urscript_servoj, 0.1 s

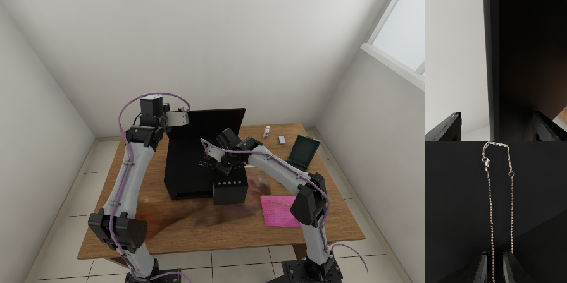R joints 38 121 116 -57 -12 -21, 385 37 196, 24 44 -87, 88 -47 0, 11. L joints -11 102 118 -39 -11 85, 510 239 427, 92 0 -39, -39 0 -92, 49. Camera -80 76 898, 67 -3 -74, -6 -100 -1
servoj([0.6668, 2.1160, 2.0311, -1.0013, -0.2036, -0.3658]) # right
rq_move(223) # right
servoj([-0.1992, 1.7795, 2.0516, -0.6801, -0.1878, 1.4912]) # left
rq_move(116) # left

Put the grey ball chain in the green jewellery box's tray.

servoj([0.6671, 2.1159, 2.0303, -0.9992, -0.2035, -0.3658]) # right
rq_move(119) # left
